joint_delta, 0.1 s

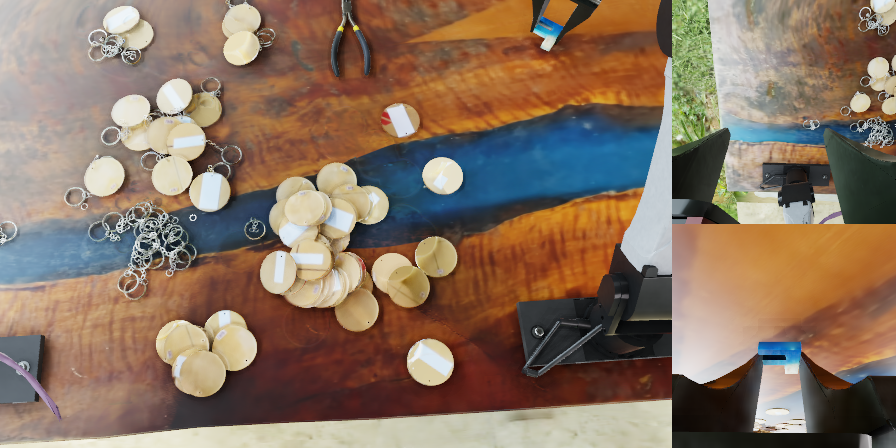R joints -2 131 108 -69 0 35, 404 -376 28, -4 0 -100, -61 -79 2, 33. L joints 12 85 111 -86 5 9, 278 426 313, 51 2 -86, 1 -100 -2, 87. Camera -104 -51 715, 34 -3 -94, -7 -100 0

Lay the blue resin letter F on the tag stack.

R501493507497500496487
